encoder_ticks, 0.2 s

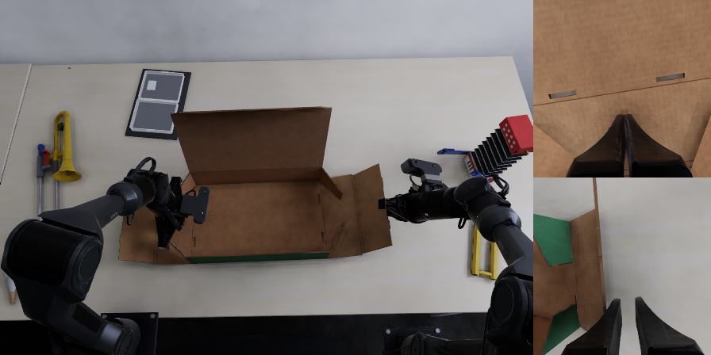R joints -10 95 -45 37 46 -38, 291 -253 86, 18 42 -89, 7 -91 -41, 12. L joints -13 105 -46 -7 38 85, 261 227 20, -2 -5 -100, -100 4 2, 0. Camera 9 -2 911, 39 3 -92, 5 -100 -1
1934,3128,1534,2474,2571,1618,12,1901,3239,1529,1971,2477,3016,0

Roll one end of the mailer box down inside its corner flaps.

1955,3165,1570,2598,2564,1527,12,1895,3258,1541,1970,2469,3011,0
